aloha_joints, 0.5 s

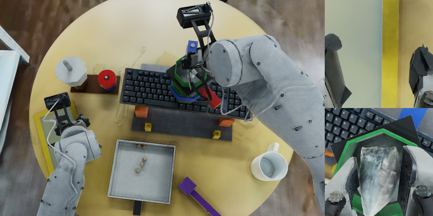R joints -5 -71 23 -79 -17 30 73, 560 -2 314, 42 34 -84, 45 -88 -13, 34. L joints 88 -83 -85 -105 100 36 -67, 408 365 64, 47 46 -75, 53 -83 -17, 52. Camera 221 22 918, 31 5 -95, 16 -99 0
[1.542, -1.455, -1.483, -1.833, 1.742, 0.629, -1.171, 0.43, -0.079, -1.235, 0.401, -1.380, -0.305, 0.515, 1.279, 0.28]

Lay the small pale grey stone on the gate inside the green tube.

[1.542, -1.455, -1.483, -1.833, 1.742, 0.629, -1.171, 0.42, -0.065, -1.217, 0.339, -1.385, -0.245, 0.521, 1.220, 0.00]
